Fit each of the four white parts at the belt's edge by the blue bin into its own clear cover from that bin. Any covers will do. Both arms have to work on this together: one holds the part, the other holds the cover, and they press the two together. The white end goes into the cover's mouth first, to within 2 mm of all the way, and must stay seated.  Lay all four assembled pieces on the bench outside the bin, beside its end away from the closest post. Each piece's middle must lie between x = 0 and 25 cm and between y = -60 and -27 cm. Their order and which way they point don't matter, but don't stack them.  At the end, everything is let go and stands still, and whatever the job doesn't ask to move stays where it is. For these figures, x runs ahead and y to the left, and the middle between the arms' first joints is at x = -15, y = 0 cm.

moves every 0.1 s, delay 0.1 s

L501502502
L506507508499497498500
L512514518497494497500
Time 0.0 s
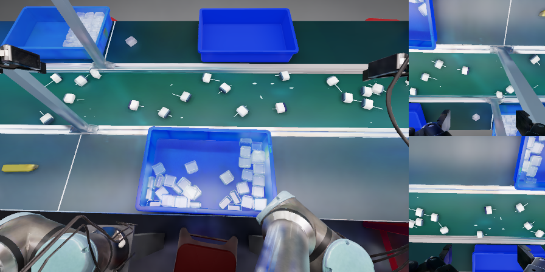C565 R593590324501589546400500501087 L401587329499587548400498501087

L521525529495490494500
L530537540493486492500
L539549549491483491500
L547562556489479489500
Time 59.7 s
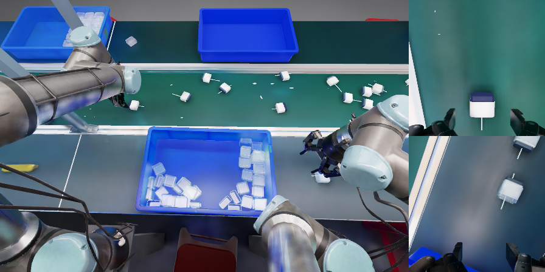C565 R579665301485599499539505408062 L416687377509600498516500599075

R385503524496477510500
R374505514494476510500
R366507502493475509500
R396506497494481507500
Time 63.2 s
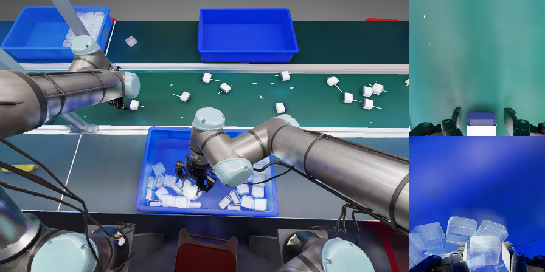C565 R484683281480590462589500454052 L411696379509600499516500599061

R501506499 L499507499
R501504499 L499504499
R501502499 L499503498
R501502499500500499460 L499502498500499501460
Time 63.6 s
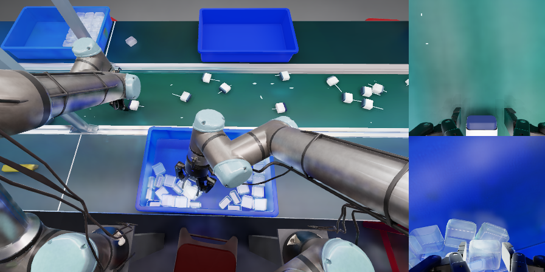C565 R484685281480590462589500454052 L411697379509600499516500599061

R501501499500500499460 L499502498500499500460
R501501499500500499460 L499501499500499500460
hold
R500497500500500500460 L500496500500500500460
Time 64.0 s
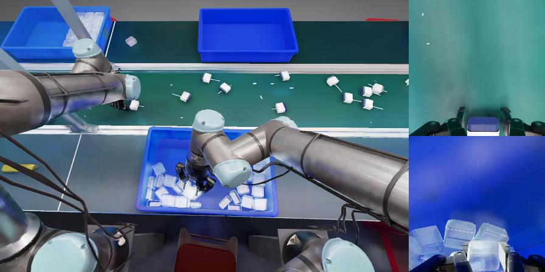C565 R484685281481591462589500454043 L411698378509600499516500599046

R500493500500500500460 L500493500500500500460
R500481500500500500460 L500483500500500500460
R500468500 L500474500500500500460
R499459520502506497490 L511464501500499497490
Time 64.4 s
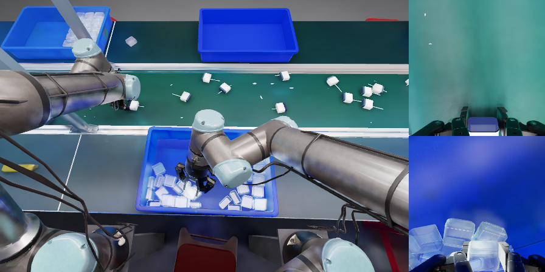C565 R485683280481590462589499454043 L410697378509600498515500599042

R499453538504512494490 L522457501500499493490
R499450556506518491490 L532453500499498490490
R500449568507522489490 L539450499499498487490
R500448574508524488490 L543449499499498486490
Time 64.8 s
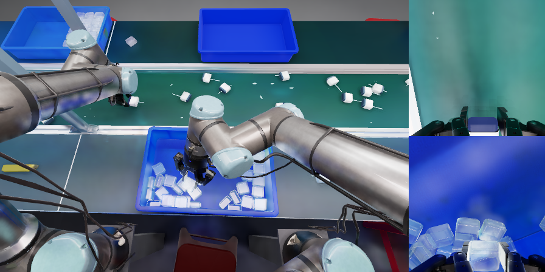C565 R484673287482592466585497447043 L414688377513599498514500599042

R500459558506519491490 L534460499500498489490
R500460559506519491490 L535459499500498489490
R500459561506520490490 L535458499500498489490
R500456567507522489490 L539454499500498488490
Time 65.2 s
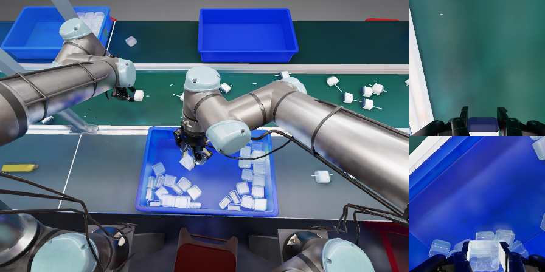C565 R484663303485595474574493433043 L423678377523597497512500599042

R500452572508524488490 L542451499500497486490
R501450576508525488490 L544449499499497486490
R501449577508525488490 L545448498499497485490
R501461559506520491490 L535459499499498489490
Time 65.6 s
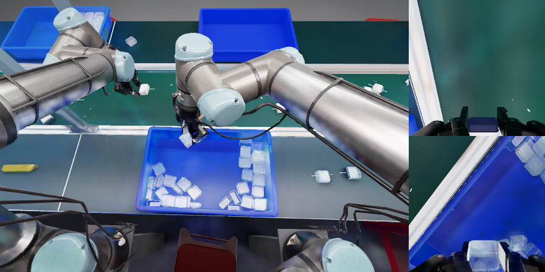C565 R484652319491598482559491420043 L432668376533594497510500600042

R501461559506520490490 L535459499500498489490
R501460561506520490490 L535458498500498488490
R501456567507522489490 L539455498500498487490
R501452572508524488490 L542451498500498486490
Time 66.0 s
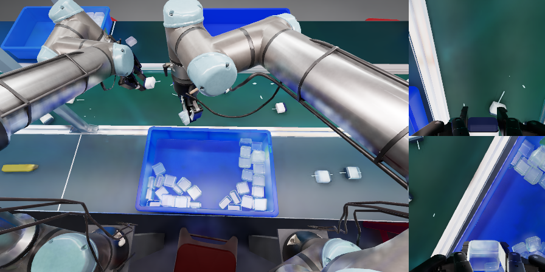C565 R484642334497599488543491410043 L441659376542591497507500600042

R501450575508525488490 L544449498499497486490
R501449576508525487490 L545448498499497486490
R501461559506519490490 L534459498500498489490
R501460559506520490490 L534459498500498489490
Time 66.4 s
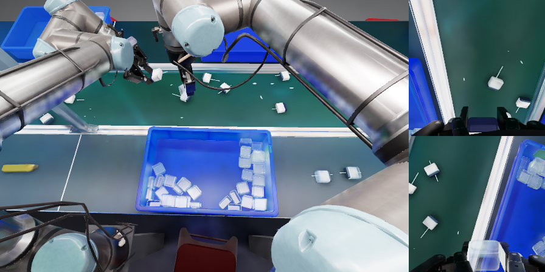C565 R484631352505600495524493403043 L450648375552585498505500600042

R501460560506520490490 L535458498500498488490
R501456566507522489490 L539454498500498487490
R501457552506518492490 L538450498500498490490
R501460537504512494490 L535448499500499493490
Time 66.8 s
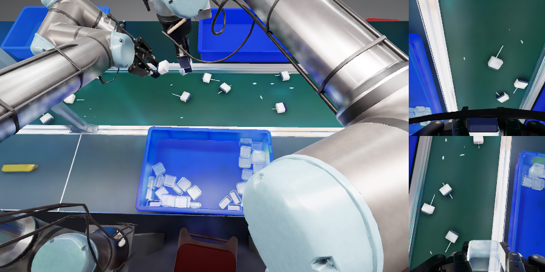C565 R484621366513599498507497400043 L459639375560580498503500600042

R502466521502507497490 L530451499500500496490
R502471511501504498490 L525456499
R501478505 L520463499
R501482503 L516469499
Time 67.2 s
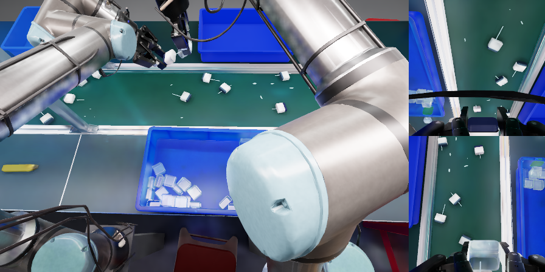C565 R485613373517599499499500400043 L466628374564577498502501600042

R501487501 L512476499
R501490501 L509482499
R501494501 L506487500
R501496500 L504491500
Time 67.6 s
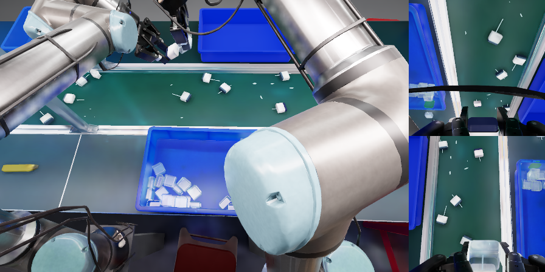C565 R485609374518598499498500400043 L469622374564577498502501600042

R500497500 L502493500
R500498500 L502495500
L501495500
L501496500
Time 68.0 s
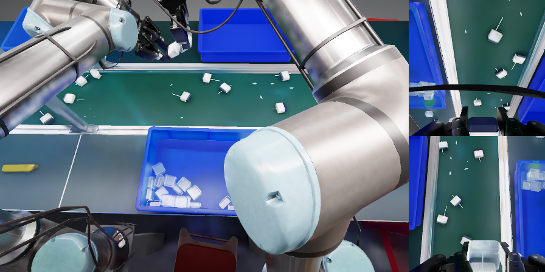C565 R485609374518598499498500400043 L469621374564577498502501600042

L501497500
hold
hold
hold
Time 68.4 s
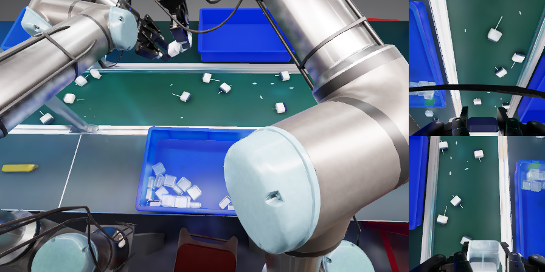C565 R485608374518598499498500400043 L470620374564577498502500600042

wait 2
L501501500
L503501499
L505498499
L507496499
L507495499
L506494500
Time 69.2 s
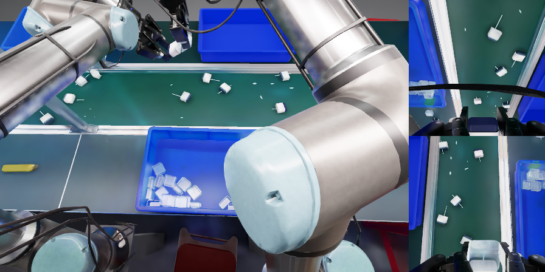C565 R485608374518598499498500400043 L471620374564577498502500600042

L505494500
L505495500
L504496500
L504496500
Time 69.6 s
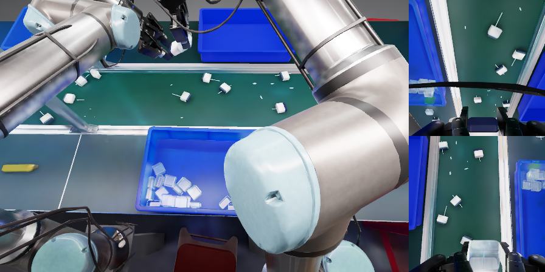C565 R485608374518598499498500400043 L472619374564577498502500600042

L504497500
L504497500
L504497500
L503497500
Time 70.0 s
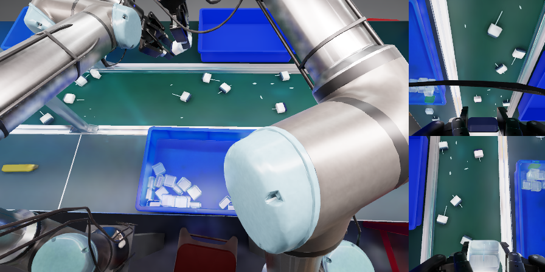C565 R485609374518598499498500400043 L473618374564577498502500600042

L502498500
L501498500
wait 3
L502497500
L503496500
L505494500
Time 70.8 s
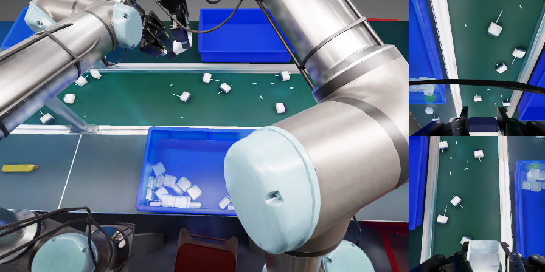C565 R485608374518598499498500400043 L474618374564577498502500600042

L506494500
L507494500
L507494500
L507495500
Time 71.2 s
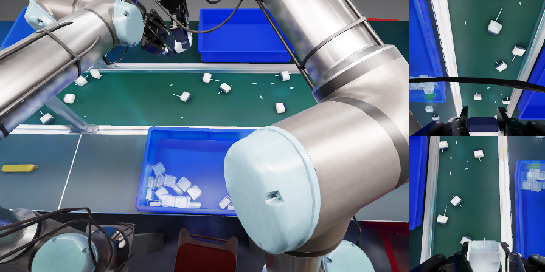C565 R485608374518598499498500400043 L475616374564577498502500600042

L507495500
L507495501
L506496501
L505496501
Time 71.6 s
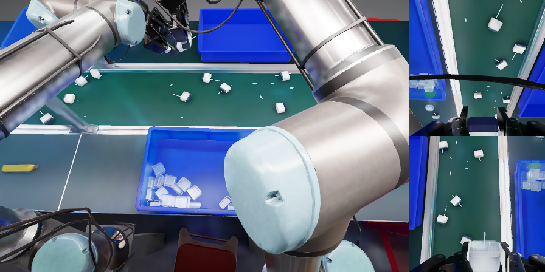C565 R485609374518598499498500400043 L477615374564577498502500600042

L506496501
L506496500
L506496500
L506496500
